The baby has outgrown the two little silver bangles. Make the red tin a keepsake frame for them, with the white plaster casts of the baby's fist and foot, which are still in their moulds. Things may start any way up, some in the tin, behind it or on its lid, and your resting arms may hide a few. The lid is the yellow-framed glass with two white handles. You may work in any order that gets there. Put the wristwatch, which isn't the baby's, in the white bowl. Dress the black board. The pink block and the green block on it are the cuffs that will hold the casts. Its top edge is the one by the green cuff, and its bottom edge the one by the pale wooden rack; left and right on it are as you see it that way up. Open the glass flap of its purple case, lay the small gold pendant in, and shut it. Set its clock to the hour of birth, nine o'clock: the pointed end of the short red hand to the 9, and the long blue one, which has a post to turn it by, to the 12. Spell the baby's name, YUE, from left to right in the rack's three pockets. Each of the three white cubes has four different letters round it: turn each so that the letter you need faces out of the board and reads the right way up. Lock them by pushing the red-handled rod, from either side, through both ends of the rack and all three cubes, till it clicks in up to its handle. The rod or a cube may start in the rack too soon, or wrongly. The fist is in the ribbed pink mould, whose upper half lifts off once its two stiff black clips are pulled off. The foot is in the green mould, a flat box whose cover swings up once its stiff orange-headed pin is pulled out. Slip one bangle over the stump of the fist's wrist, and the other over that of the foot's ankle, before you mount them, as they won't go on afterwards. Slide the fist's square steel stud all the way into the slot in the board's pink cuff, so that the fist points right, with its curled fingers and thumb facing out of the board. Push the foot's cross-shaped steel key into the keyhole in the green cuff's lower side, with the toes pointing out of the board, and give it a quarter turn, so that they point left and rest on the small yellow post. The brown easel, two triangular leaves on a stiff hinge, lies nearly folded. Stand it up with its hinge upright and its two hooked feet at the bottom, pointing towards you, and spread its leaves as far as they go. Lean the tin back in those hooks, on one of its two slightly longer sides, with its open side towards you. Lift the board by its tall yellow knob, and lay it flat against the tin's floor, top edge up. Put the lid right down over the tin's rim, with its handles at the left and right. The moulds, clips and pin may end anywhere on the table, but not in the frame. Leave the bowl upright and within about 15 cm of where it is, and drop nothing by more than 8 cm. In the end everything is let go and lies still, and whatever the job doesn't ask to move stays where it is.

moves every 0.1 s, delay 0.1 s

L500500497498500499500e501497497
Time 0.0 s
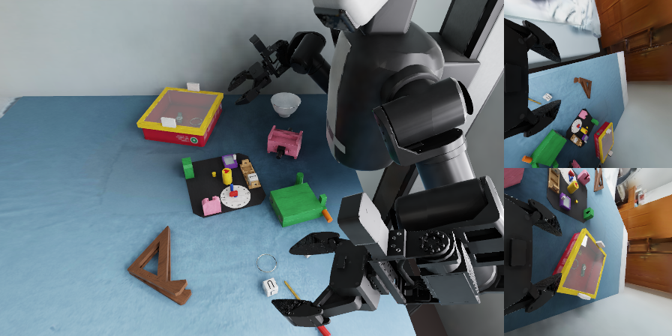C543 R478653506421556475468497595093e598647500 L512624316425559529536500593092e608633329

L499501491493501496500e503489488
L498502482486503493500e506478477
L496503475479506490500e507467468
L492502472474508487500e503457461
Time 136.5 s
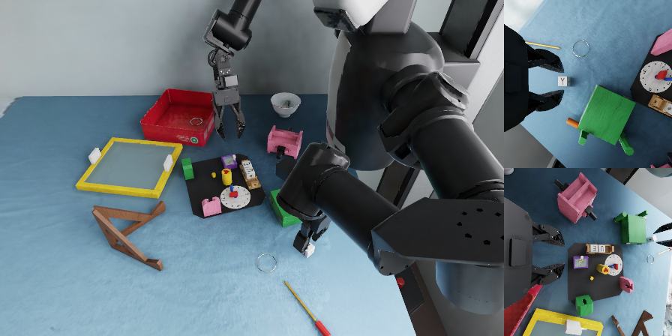C543 R484665462512591461405500469044e523545527 L538673362495600505573500568044e565578296

L500508499
L500505500
L500504500
L500503499500500500460
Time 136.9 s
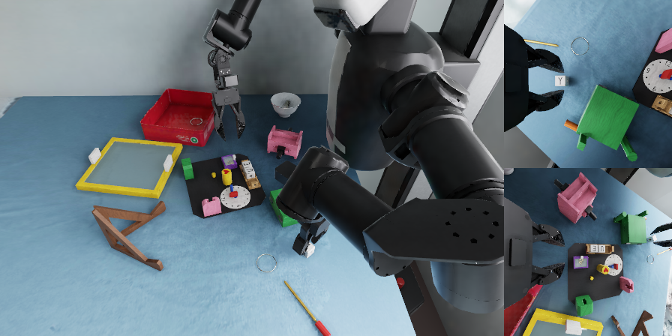C543 R484665462512591461405500469044e523545527 L538676363495600505573500568044e564578296

L500502500500500500460
L500501500500500500465
L500501500500500500474
L500501500500500500474
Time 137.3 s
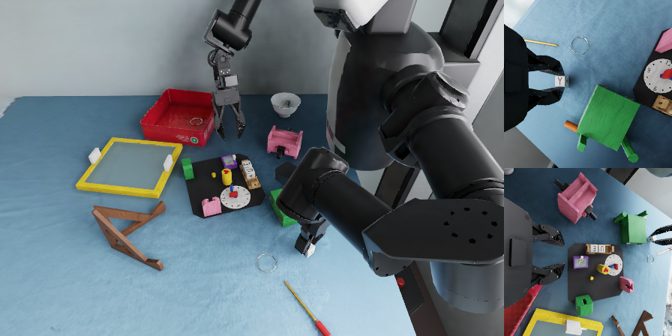C543 R484665462512591461405500469044e523545527 L538677363495600505573500568027e564578296

L500501500500500500474
L500495500
L500489500
L498485500
L497485500
L497485500
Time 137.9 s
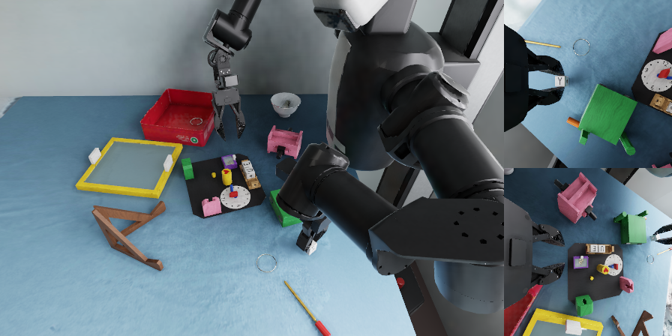C543 R484665462512591461405500469044e523545527 L538673362496600505573499568027e565578296

L497485500
L497491500
L497497500
hold
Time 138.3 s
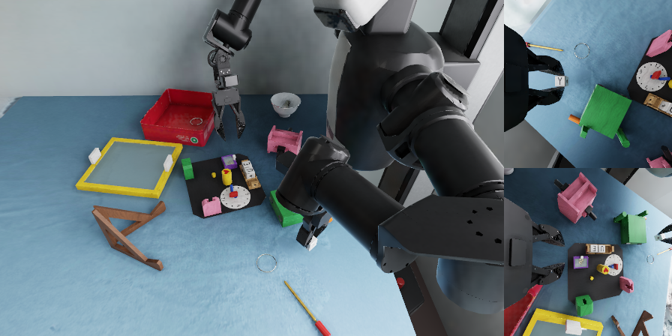C543 R484665462512591461405500469044e523545527 L538668363495600505573500568027e566578295

hold
L498500500e496498501
L494499500499501500490e489494502
L489499501498502499490e480489505
L482499504498502499490e471485508
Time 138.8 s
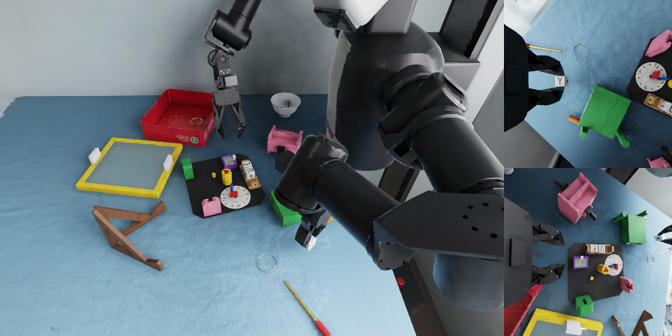C543 R484665462512591461405500469044e523545527 L537668363496600505574500567027e563576296

L477499506498503499490e465481512
L473499509498504499490e460477517
L468498513498505499490e455474523
L464497519497506500490e453472530
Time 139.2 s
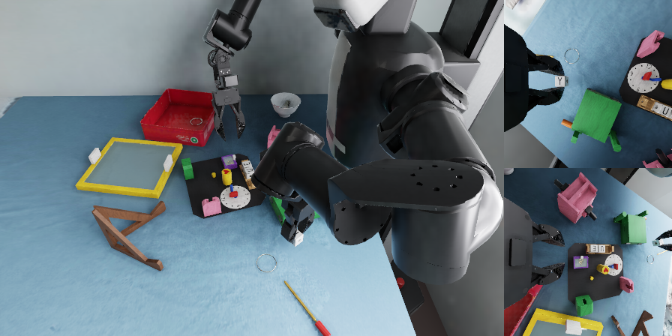C543 R484665462512591461405500469044e523545527 L528668366499600503577499564028e548568302

L461497526497506501490e452471537
L464497533499507501490e454472543
L466497539499508501490e458473549
L467497545499508502490e461475554
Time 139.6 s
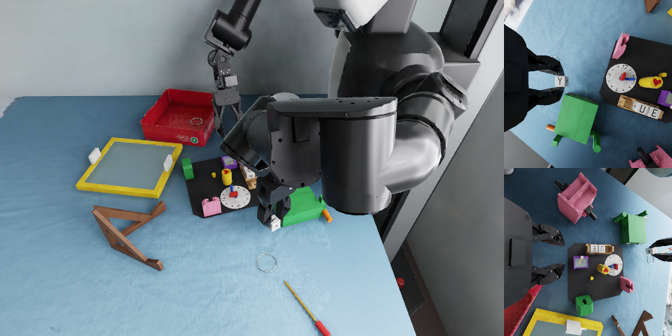C543 R484665462512591461405500469044e523545527 L514667378499600501583500556028e530557317

L471498551501509502490e466478558
L477500554501509502490e473481559
L482500555501509502490e478485559
L489501555502509501490e483489556
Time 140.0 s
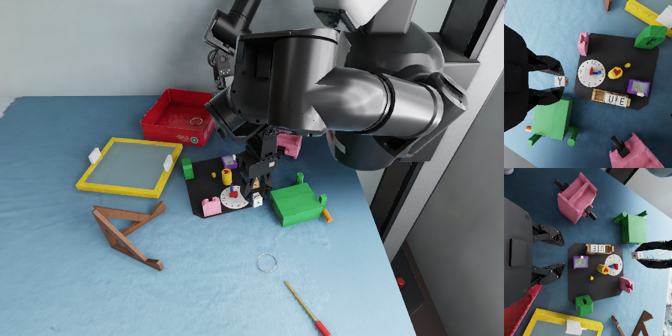C543 R484665462512591461405500469044e523545527 L504666398497600502589501546028e516549340

L494502551502509500490e488492552
L497502546502508500490e493494546
L498502539502507501490e496496538
L500502529501505501490e498498528
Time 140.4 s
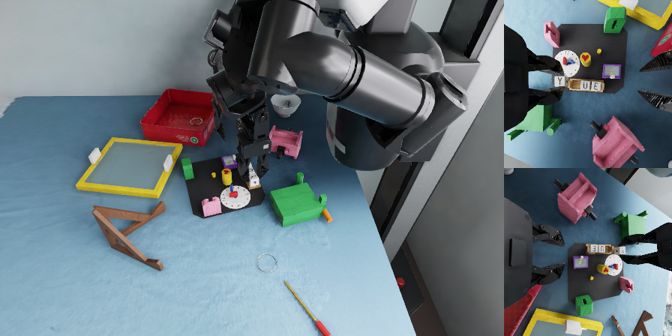C543 R484665462512591461405500469044e523545527 L502667418498600506594500535028e512545359

L500501517e499499517
L500500508e500499507
L499500503
hold
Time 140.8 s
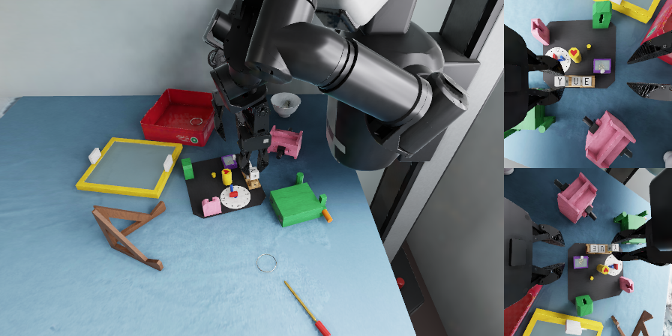C543 R484665462512591461405500469044e523545527 L502668424498600506595500532028e511545365

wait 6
L500506500
L499512500
L500510499e492519492
L500508499e492521489
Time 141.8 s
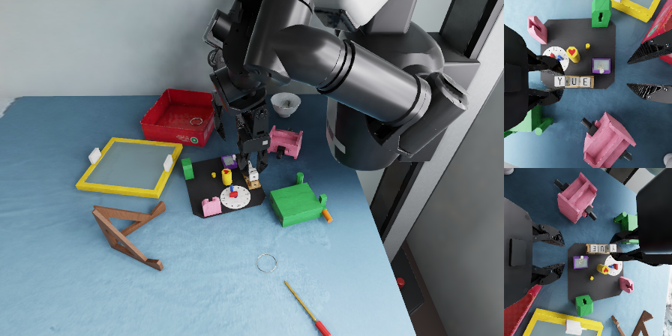C543 R484665462512591461405500469044e523545527 L502670424497600506595500532028e510547366

L502509502
L501510501
L500510500
L500509499e495519492
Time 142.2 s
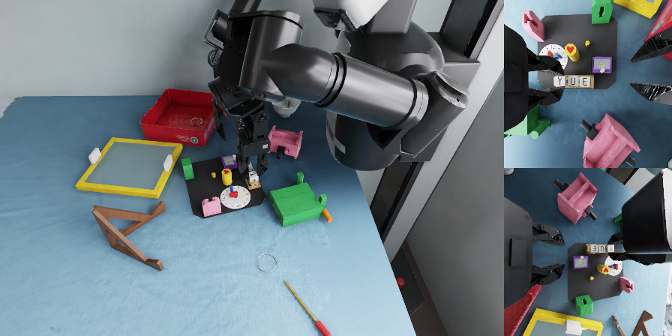C543 R484665462512591461405500469044e523545527 L502673424498600507595500532028e508553363

L501506499e495520491
L501503501501500499514
L500501500500501500510
L500501500500500500509
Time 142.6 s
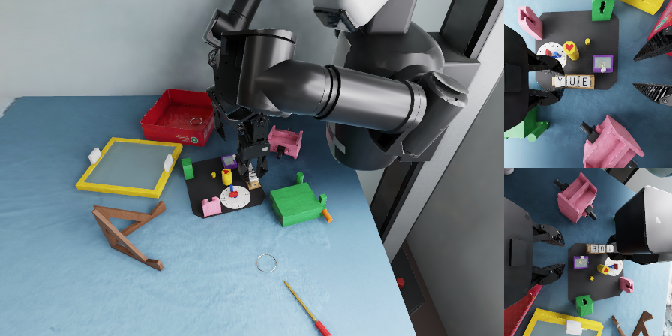C543 R484665462512591461405500469044e523545527 L502675424498600507595500532031e507558361

hold
hold
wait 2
L500494500
L500488500
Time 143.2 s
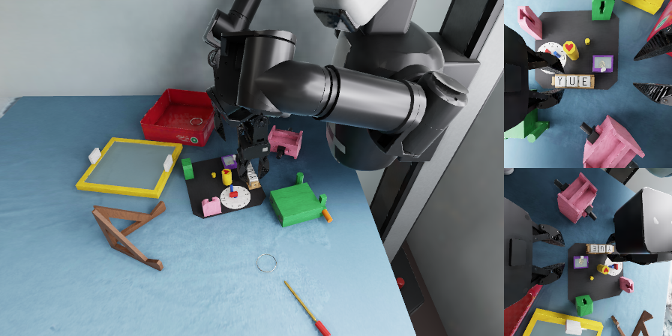C543 R484665462512591461405500469044e523545527 L502675424498600507595500532037e507558361

L499484499
L500487499e501500493
L500487499e500502492
L502487501
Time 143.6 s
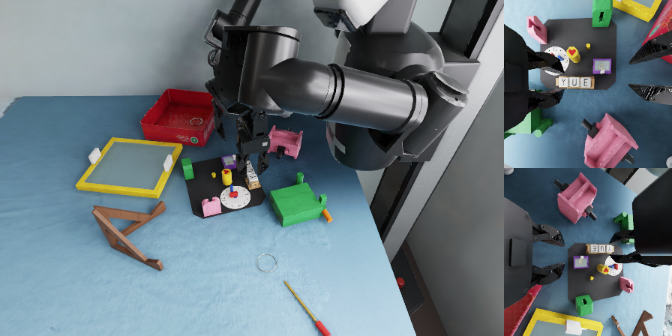C543 R484665462512591461405500469044e523545527 L502670424498600506595500532037e507556360

L500485501
L499487500
L500493499
L501498499e499503497
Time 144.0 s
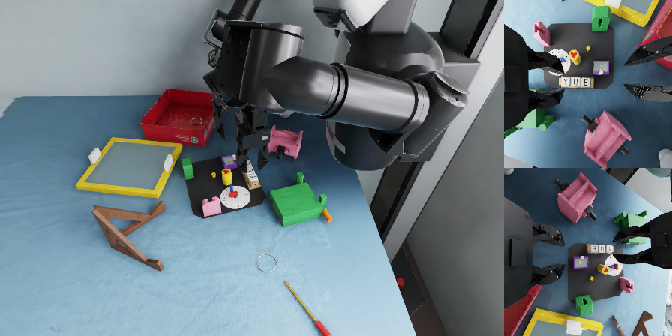C543 R484665462512591461405500469044e523545527 L502665424498600507595500532037e508554358

Le499505498
hold
hold
hold
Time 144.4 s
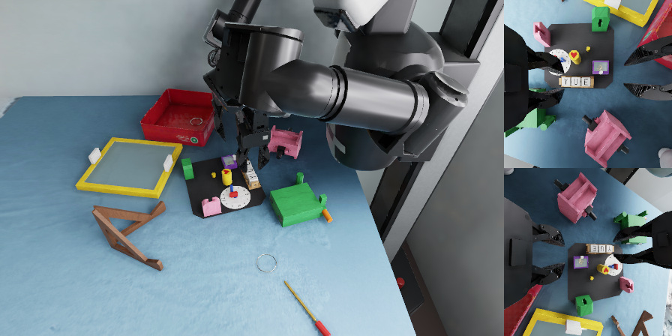C543 R484665462512591461405500469044e523545527 L502665424498600507595500532037e508555357

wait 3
L499500499e500500498
L497500495502500500500e501501491
L494501490504500500500e503503480
L493501485505499499500e505505471
L492502480506498498500e508507464
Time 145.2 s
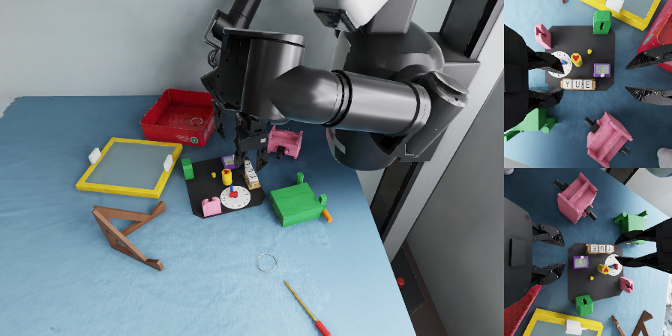C543 R484665462512591461405500469044e523545527 L500665421498599510595499532037e509556352

L491502475508498498500e513508456
L493502471509499499500e518510450
L495502467509498499500e524513447
L499502464510498499500e530516445
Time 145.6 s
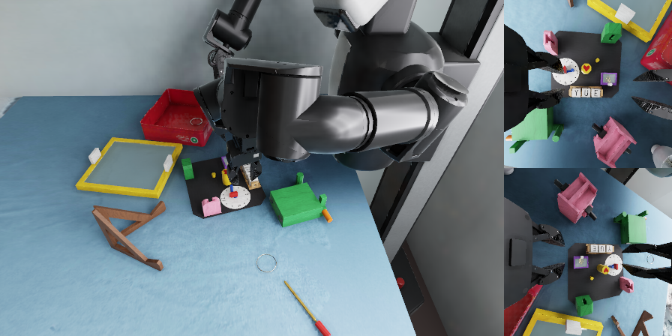C543 R484665462512591461405500469044e523545527 L496666411499598522594494533037e515560334

L501502462510498499500e537518445
L506502461509498499500e543519448
L509502460509499500500e549520452
L513502461508499501500e555521456
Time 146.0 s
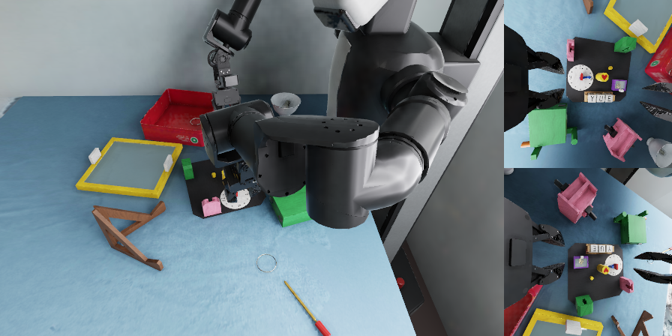C543 R484665462512591461405500469044e523545527 L496666395499594534594489534037e531567313

L518502462507498501500e558521462
L521501464506498500500e561521469
L522501466505498501500e561520476
L523501468504498501500e561518482
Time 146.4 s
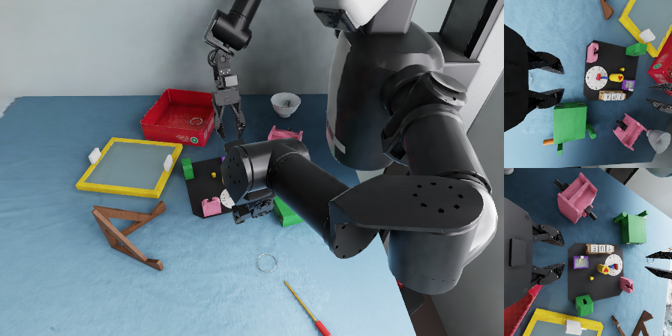C543 R484665462512591461405500469044e523545527 L502667379497591542593488534037e554575299

L525500472503498501500e559517488
L523499475e554514494
L522499479501499501500e548512498
L519499484501498501500e542511501
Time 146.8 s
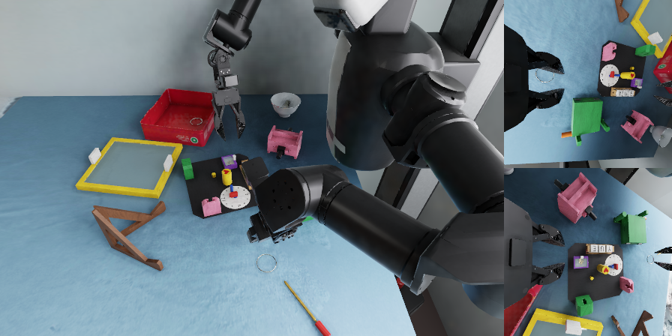C543 R484665462512591461405500469044e523545527 L512667366494589545593488536037e577581294

L516499488e534508502
L512499492e525506503
L508500497500499501500e515503502
L503499500e507501501
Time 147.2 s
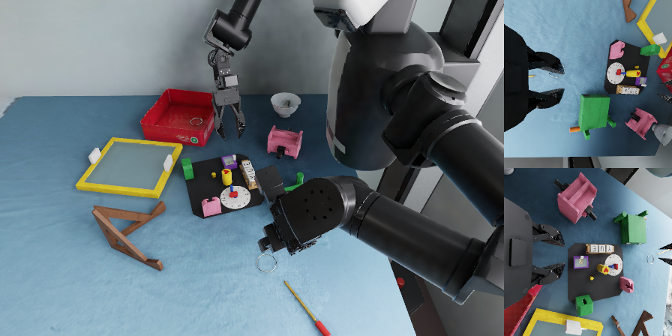C543 R484665462512591461405500469044e523545527 L517667361493589545592488537037e589585295

L502499501
hold
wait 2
L499500499501500500500e502500500
L495499491503498502500e513502502
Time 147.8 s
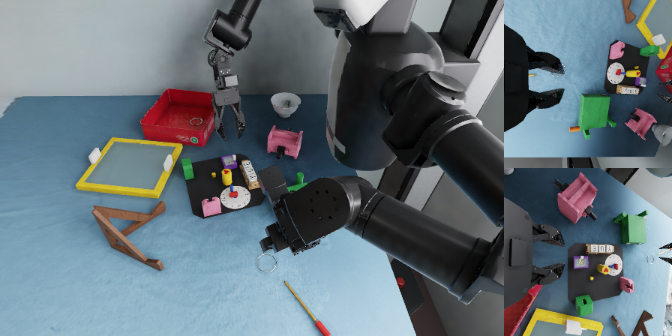C543 R484665462512591461405500469044e523545527 L518667361492589545592489538037e592585296

L491499478504494504500e528503506
L493500464505491505500e540503510
L499502450504490506500e549501516
L511505437501489505500e554498521
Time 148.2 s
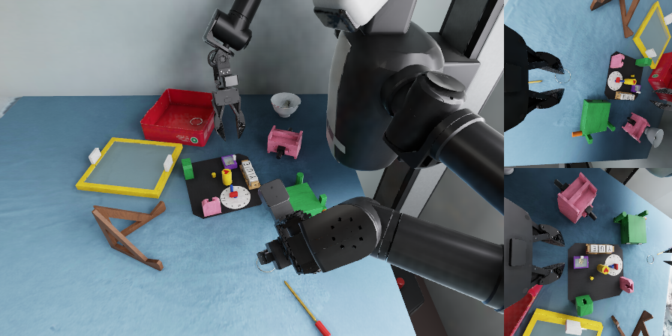C543 R484665462512591461405500469044e523545527 L515666352483585549590493544037e604585299

L525506431499489504500e555495526
L539507431497491502500e553492530
L549507435495493500500e546489531
L552506446494495499500e538488529
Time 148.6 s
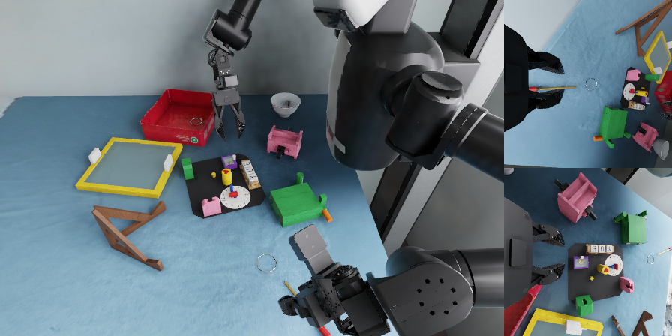C543 R484665462512591461405500469044e523545527 L527668325473585545584499554037e624584309

L546504459495496498500e528490524
L531502476497497498500e516494515
L512501490e506498506
L502500498
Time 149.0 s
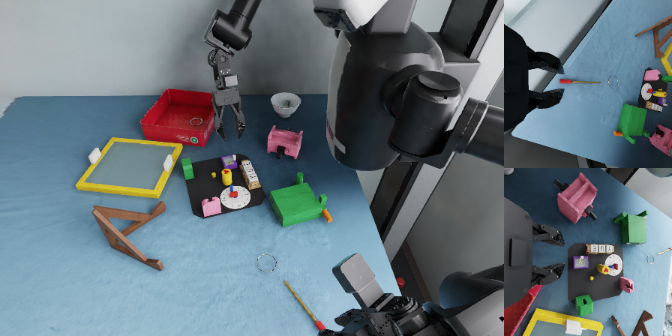C543 R484665462512591461405500469044e523545527 L542670312473588539582500558037e634580318

hold
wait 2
L499506501500501500491
L497511503500502500491
L496514505500502500493
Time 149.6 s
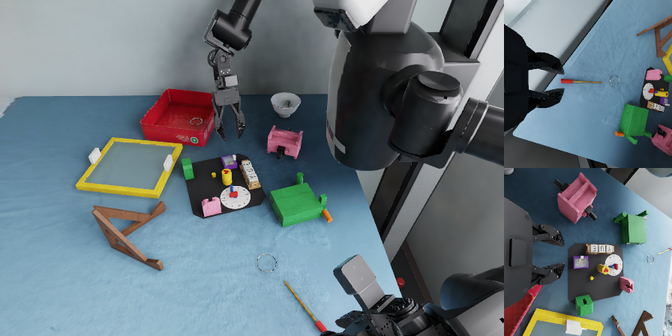C543 R484665462512591461405500469044e523545527 L543670311473588538582500558036e634580318

L496514505
L496514506
L496513506
L498508504
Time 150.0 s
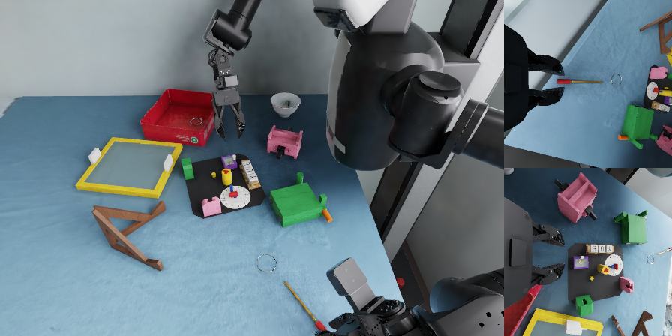C543 R484665462512591461405500469044e523545527 L541676313474588539583500556029e632582316

L499505502
L498504501
L499502501500500500472
L499501501500500500472
